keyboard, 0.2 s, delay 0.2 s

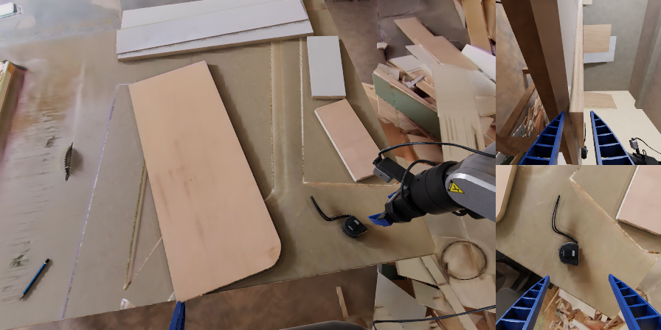R 296 718 238, -22 96 17, 75 5 66, 79. L -238 876 18, 11 2 99, 0 -100 2, 34. Camera 882, -6 89 46, 100 6 0

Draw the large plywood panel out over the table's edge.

L> w3 x1
